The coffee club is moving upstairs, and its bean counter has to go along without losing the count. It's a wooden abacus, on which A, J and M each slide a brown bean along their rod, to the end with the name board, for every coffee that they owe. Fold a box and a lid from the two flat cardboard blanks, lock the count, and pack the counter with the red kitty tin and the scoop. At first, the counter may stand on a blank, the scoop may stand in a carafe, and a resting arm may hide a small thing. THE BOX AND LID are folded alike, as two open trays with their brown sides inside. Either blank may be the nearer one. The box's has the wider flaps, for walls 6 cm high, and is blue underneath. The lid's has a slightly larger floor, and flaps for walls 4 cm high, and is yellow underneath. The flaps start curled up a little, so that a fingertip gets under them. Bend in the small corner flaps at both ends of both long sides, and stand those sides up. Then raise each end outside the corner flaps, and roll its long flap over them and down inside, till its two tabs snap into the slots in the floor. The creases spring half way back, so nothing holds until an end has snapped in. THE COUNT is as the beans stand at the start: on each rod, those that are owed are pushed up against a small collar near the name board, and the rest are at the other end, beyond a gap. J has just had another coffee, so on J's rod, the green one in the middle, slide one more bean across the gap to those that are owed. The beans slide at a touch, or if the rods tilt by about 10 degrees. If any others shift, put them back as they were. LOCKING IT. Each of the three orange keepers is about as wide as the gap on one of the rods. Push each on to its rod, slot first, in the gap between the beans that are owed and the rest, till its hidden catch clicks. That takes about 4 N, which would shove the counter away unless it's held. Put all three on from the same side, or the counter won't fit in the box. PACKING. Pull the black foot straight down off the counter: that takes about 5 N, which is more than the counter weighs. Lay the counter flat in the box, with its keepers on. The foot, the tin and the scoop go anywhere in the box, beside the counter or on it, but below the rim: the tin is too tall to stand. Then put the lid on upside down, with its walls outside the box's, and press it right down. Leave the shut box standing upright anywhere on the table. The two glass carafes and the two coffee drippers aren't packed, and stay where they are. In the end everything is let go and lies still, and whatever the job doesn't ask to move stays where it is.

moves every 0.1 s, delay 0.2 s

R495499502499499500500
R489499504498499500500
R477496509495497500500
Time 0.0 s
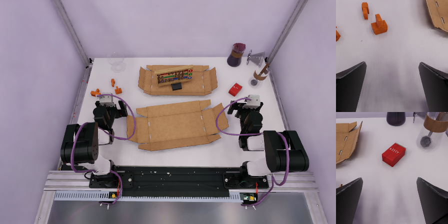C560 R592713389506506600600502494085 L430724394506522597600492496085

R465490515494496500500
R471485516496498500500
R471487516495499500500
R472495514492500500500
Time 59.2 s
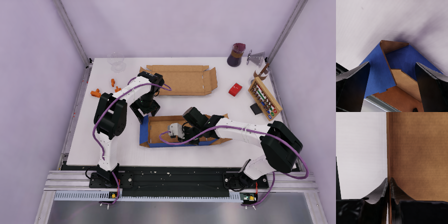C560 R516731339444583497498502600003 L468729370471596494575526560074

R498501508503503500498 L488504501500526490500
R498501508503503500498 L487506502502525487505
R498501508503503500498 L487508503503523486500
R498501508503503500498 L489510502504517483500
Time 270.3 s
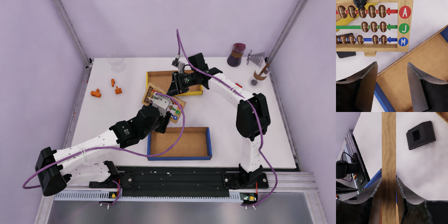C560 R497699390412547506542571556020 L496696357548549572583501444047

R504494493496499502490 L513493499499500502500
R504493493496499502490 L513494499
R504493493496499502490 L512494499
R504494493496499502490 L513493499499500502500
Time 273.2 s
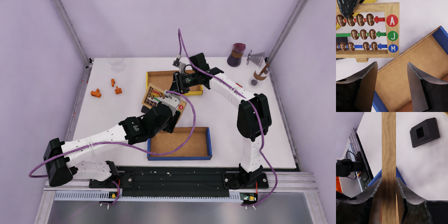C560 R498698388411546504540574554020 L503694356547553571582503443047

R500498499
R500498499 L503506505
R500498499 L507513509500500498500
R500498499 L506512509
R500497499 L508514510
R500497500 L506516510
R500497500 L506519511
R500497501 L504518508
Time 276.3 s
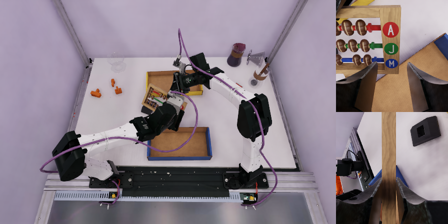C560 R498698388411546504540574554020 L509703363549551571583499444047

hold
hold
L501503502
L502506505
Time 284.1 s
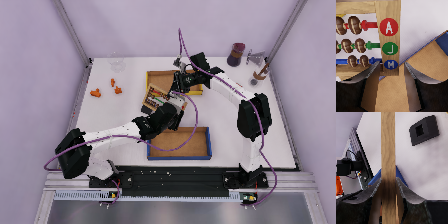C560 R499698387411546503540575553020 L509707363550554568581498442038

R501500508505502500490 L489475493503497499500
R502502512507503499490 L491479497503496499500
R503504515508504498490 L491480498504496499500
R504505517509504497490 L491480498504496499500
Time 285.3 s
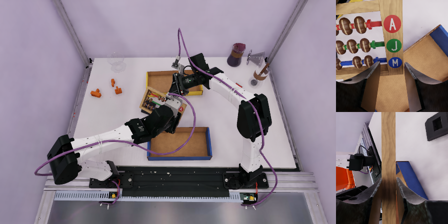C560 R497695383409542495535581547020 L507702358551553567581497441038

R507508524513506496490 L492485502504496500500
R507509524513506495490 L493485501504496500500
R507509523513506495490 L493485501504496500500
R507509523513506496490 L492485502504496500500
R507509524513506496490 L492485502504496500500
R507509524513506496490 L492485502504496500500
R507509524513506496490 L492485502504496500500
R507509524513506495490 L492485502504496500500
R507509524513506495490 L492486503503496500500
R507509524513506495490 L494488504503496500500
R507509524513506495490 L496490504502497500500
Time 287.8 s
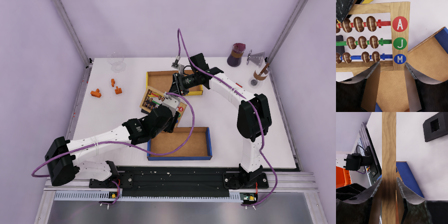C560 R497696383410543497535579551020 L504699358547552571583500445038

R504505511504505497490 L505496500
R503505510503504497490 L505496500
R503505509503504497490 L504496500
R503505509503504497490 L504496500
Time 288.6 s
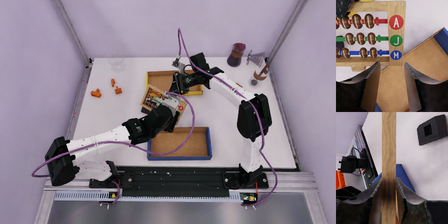C560 R497696386410543500536576554020 L504699359548551571583500445038

R502504508502504498490 L506501502
R503505508502504498490 L508503506
R502504508502504498490 L510506508
R502505508502504497490 L511507510
R503505507502504497490 L511506510
R503505507502504497490 L511503510501502498500
R503505507502504497490 L512502510501502497500
R503505507502504497490 L512502511501502497500
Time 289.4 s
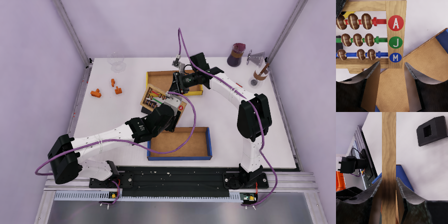C560 R497696386410543500536576554020 L505701360546553571584500445038

R503505507502504497490 L511502509501502498500
R502504506501503498490 L509500507501502498500
R502503505 L508498505501502498500
R501502503 L507498504501502498500
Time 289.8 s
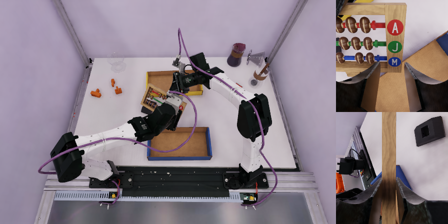C560 R498697387411545502539575554020 L507703362546553571584500445038

R501501502 L507498504501502498500
R500501502 L506499504501502498500
R500501501 L506499504
L506500503
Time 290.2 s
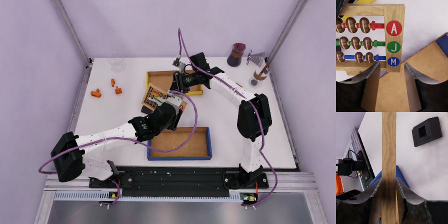C560 R498697387411545503539574554020 L507702362547552571584500445038

L505500503
L505500503
L505501503
L505501503
L505501503
L505501503
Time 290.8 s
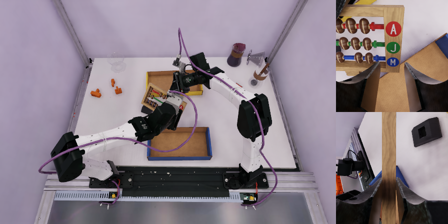C560 R498697388411545503539574554020 L507702362547552572584499445038

R501502500 L505501503
R501502500 L504501503
R501502500 L504502502
R500502500 L503502502
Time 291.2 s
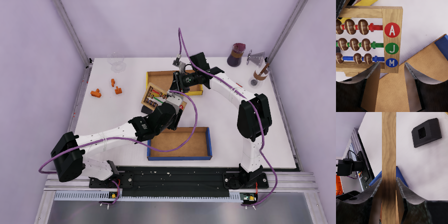C560 R498697388411545504539574554020 L508702363548551571583499445038

R500502499 L503502502
R500502499 L503502502
R500502499 L503502502
R500502499 L503502502
R500502499 L503502502
R500502499 L502502502
R500502499 L502501501
R500502499
R500502499
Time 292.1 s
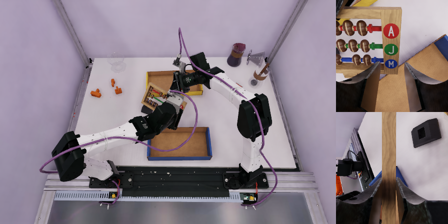C560 R498697388411545504539574554020 L508702363549551571583499444038

R500502499
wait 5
L500500501
L501500503
L502501505
L503501506
L504501507
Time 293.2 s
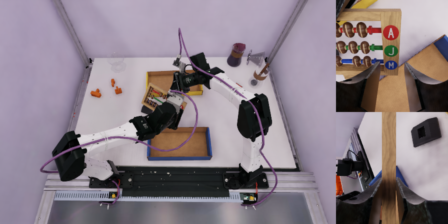C560 R498697388411545503540574554020 L509703363549551571583499444038

L505500507
L505500507
L505500507
L505500508
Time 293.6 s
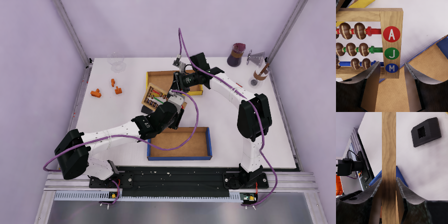C560 R498697388411545503540574554020 L509705365548552570583499444038

L505501507
L504501505
L502499503
L501498502
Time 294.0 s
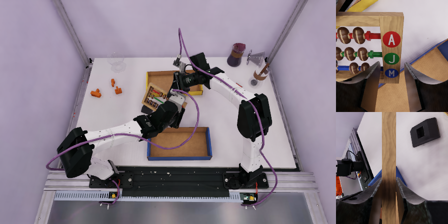C560 R498697388411545504540574554020 L511706367548551571583499444038

L500497501
L500497501
L500497501
L500497501
L500498501
L500498501
L500498501
L500498501
L500498501
L500498501
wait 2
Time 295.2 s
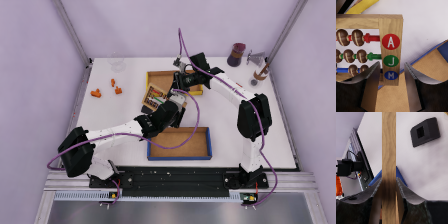C560 R498697388411545504540574554020 L511706367549551571583499444038

hold
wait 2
L500500500500500501493
L499500500500500501493
L499501500500500501485
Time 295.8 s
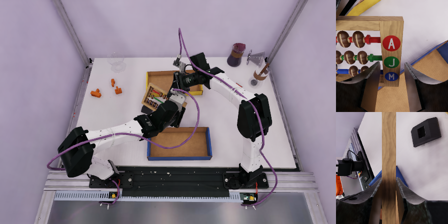C560 R498697388411545504540574554020 L511705367549551571583499444037

L499502499499500501490
L498503499499500501483
L498503499499500501487
L498503499499500501481
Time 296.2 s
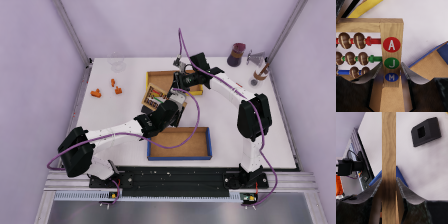C560 R498697388411545504540574554020 L511705367549550571583499444026

L498503499499500501482
R500500501501500500504 L498503499499500501475
L498503499499500501475
R500500501500500500490 L498503500499500501475
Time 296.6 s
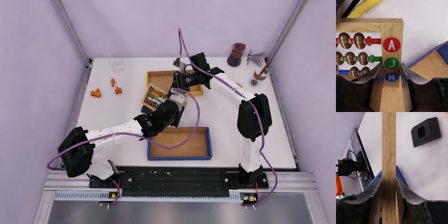C560 R498697388411545504540574554020 L511705367549550571583499444026

L498503500
L498503500
R500500500501500500515 L498503499
R500500500500500500515 L498503499
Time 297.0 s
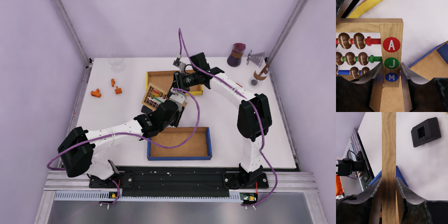C560 R498697388411545504540574554020 L511705368549550571582499443026

R500500500500500500513 L498503499
R501502501
R501503501 L501497501
R501503501 L501497501
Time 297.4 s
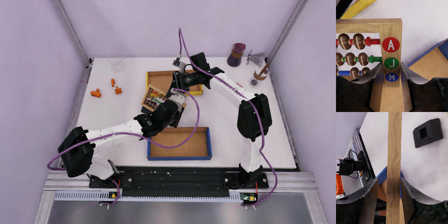C560 R498697388410544503538575554034 L511706367549553570582499443026

R501503501 L501497501
R505497506500502498510 L501497501
R508491511500502498510 L501497501
R515482518500501498507 L501497501
R522477523 L501497501
R534491515501500496500 L501497501
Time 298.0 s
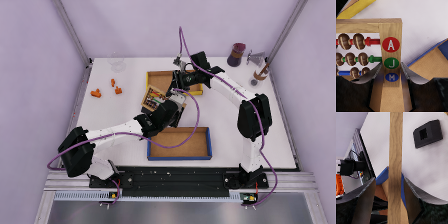C560 R499692390410542504538574555044 L511706367549553570582499443026

R543509503502500493500 L501497501
R546521493502499491500 L501497501
R548515487505498491500 L502498499500498500490
R549503486510498493500 L503499496498496501490
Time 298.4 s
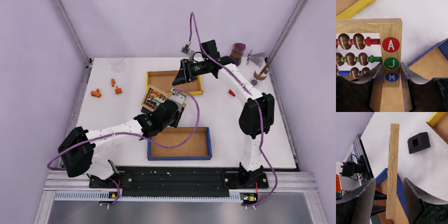C560 R509688396410543508540572557044 L511706367549553570582499443026

R551499485512497494500 L504500494497495502490
R538501486508497495500 L504500494497496502490
R537505487508497494500 L504502492495495503490
R538510487507497494500 L503504490493493505490
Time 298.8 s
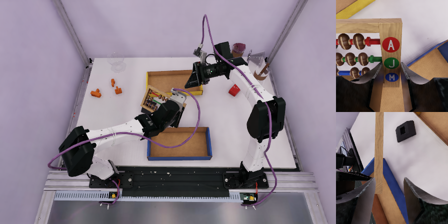C560 R524685394412545514543563564044 L512706366547554570584498446026

R545512484507497493500 L504505488491492506490
R535508486505497495500 L503505488493494505490
R536507482507497495500 L500508487492492506490
R535509476507497495500 L498509486491491508490
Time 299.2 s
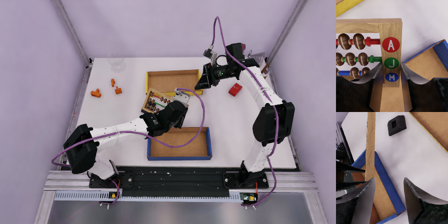C560 R535686393414547518545556570044 L515706364542559569587496450026

R534512472507496494500 L500508486491490508490
R533512466509497494500 L500509483490490509490
R530514463512497493500 L497511482489489509490
R524518460511497494500 L494511483490489510490
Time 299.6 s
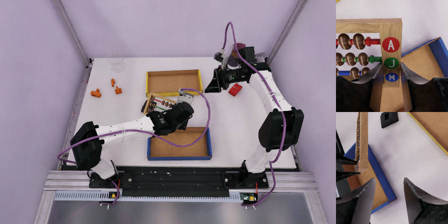C560 R545686389415548522547547575044 L517707360536565567590496456026

R519517461513497494508 L494512484490489510490
R516518463514497494508 L492512483490490511490
R514522460513498493506 L492512483490490511490
R510518472510498494500 L490510487492492510490
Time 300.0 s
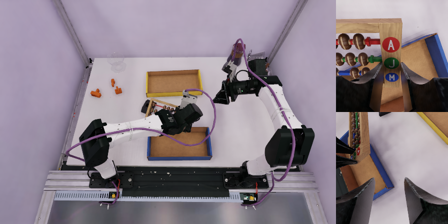C560 R551689377417548526547538580048 L519709357529572563593495463026

R511518473510499494500 L489511486491491510490
R512520473510499493500 L490512485490491509490
R514526467509500493500 L492512484490491509490
R514525463510500493506 L494515479487490509490
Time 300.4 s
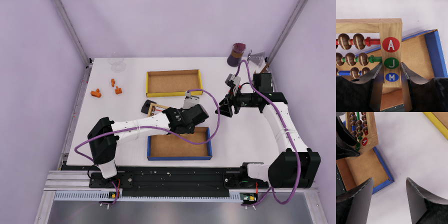C560 R554692365418547532547525585051 L521711354521578559596496472026

R514523466510500493506 L494517476485490509490
R511521474506500494505 L492515478486492508490
R509520477504499494500 L491517476484491508490
R507521478501499495500 L491516474483491509490
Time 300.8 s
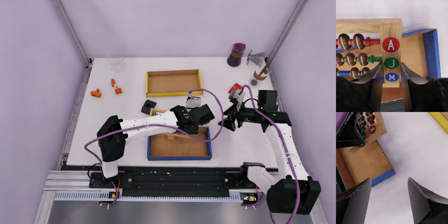C560 R557695354420545539548510587057 L524714352514583554598495481026

R506522480498499496500 L492513477485493508490
R505520482496499497500 L491515476485493508490
R503517486495499498500 L488515475485493509490
R502517487494499499500 L489513475485493509490
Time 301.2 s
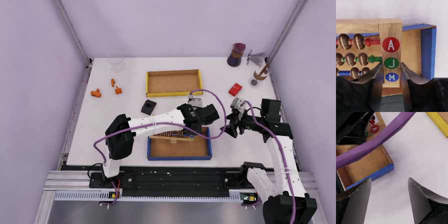C560 R558696350421545542548502587058 L526716349510588547599495489026

R501517488493499499500 L489511478487495509490
R501515490493499499500 L487511478488495509490
R501514492493500499500 L486510478488496509490
R501514492492500499500 L487510478488495509490
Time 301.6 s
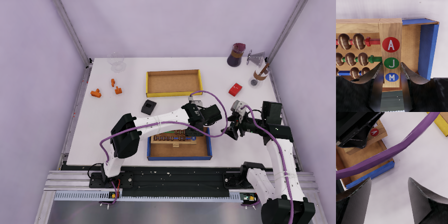C560 R559696349422545543548500588058 L527719346506592539600495496026

R501514492492500499500 L488511477487495509490
R501514492492500499500 L487510478488496509490
R501514493492500499500 L484508480490498509490
R501514493493500499500 L483505482492499508490
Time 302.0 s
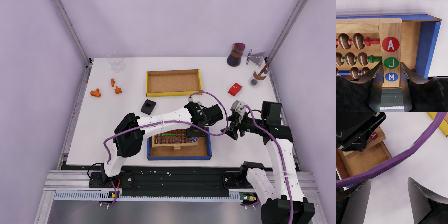C560 R559697349422545543548500588058 L529721344504594534600495501026

R501514493493500499500 L482504484493500508490
R501514493493500499500 L483503484493500508490
R501514493493500499500 L482503485494500508490
R501514493492500500500 L482503485494500509490
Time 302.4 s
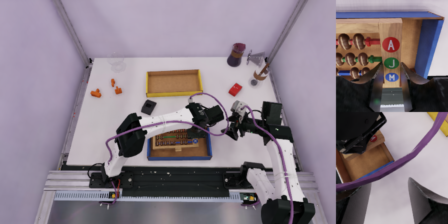C560 R559696349422545543548500588058 L529721344504595532600495502026

R501513494493500499500 L482503485494500509490
R501509496495500499500 L482503485494500509490
R501506497497500499500 L483504486494500508490
R501506498497500499500 L483504486494500508490
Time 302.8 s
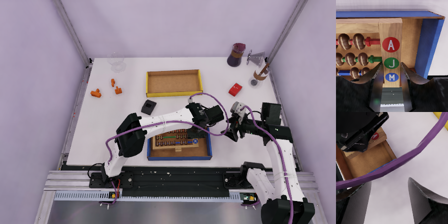C560 R559698347421546541548502588058 L529721343504595532600495502026

R501506498497500499500 L483504486494500508490
R501506498497500499500 L483504486494500508490
R501506498497500499500 L483504486494501508490
R501506498497500499500 L483504486494501508490
R501506498 L483504487495500508490
R501505499 L484503488495500508490
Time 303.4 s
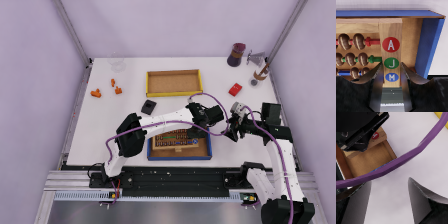C560 R559698347421546541547503588058 L529721343503595531600496502026

R501503499 L484503488496500508490
L485503488496501508490
L486503489496501507490
R502501501 L486503489496501507490
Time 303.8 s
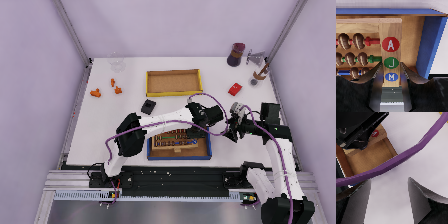C560 R559699347421547540547504588058 L528721342503595530600496503026

L486503490496501507490
L486503490496501507490
L486503490496501507490
L486503490496501507490
L486503490496501507490
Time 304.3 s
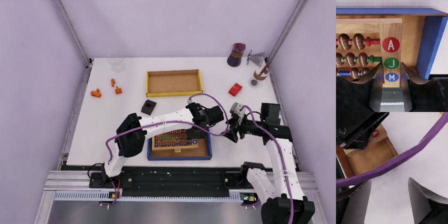C560 R559700346421547540547505588058 L528721342503595530600497503026

L487503490496501507490
L489503492497500506490
L492502494498500504490
L495501497
L496500498
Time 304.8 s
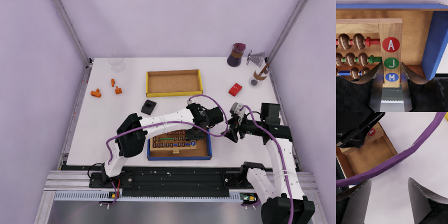C560 R559700347422548540547505588058 L526722341499596528600501502026

L496500498
L496500498
L497500498
L497500498
L498500498
L498500498
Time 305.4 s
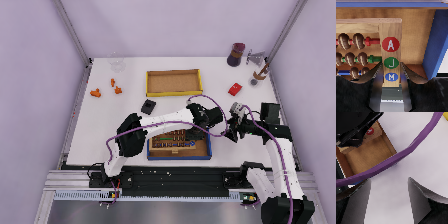C560 R559700347422548540548505588058 L525722340498596528600502502026

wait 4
L504502500500501500490
L509505501500503500490
L509513502
L508520502
L504526502
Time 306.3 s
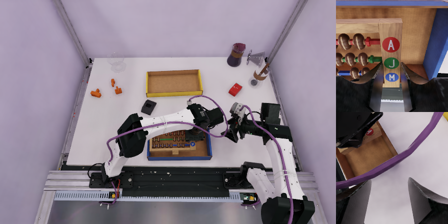C560 R559700347422548540548505588058 L526723340497596527600502502026

L502530502
L501533501
L502532502
L502529502
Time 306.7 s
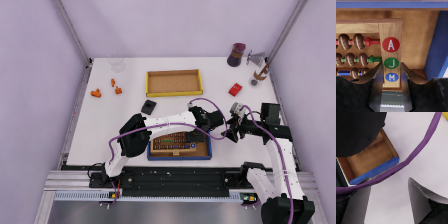C560 R559700347422548540548504588058 L526729340496596527600503502026

L502525502
L501523502
L501522502
L500518501
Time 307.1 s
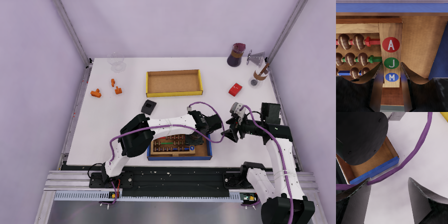C560 R559700347422548540548504588058 L526735340497596527600503502026

L500513501
L500509502
L500507502
L499507501500502501505
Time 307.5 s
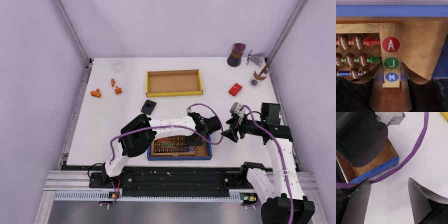C560 R559700347422548540548504588058 L526738340498596527600502502026

L498507501
L498507501
L498507501
L498507501
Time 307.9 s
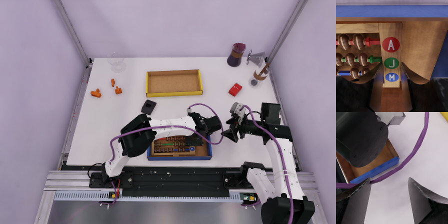C560 R559700347422548540548504588058 L526738340498596527600502502026

L498507501500502501515
L498507501500501501515
L498506501500501501513
L499506501
L499506501
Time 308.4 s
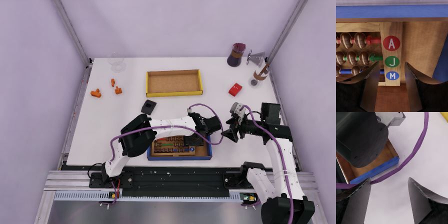C560 R559700347422548540548504588058 L526738340498596527600502501040

L499506501
L499506501
L499506501
L499505501
L500491501
L501475502
L500462502
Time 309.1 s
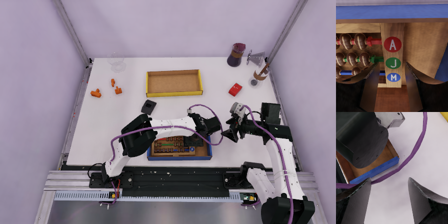C560 R559700347422548540548504588058 L526740339497596527600503500040

L500451503
L486455502
L471460502501499500500
L457466502501499501500
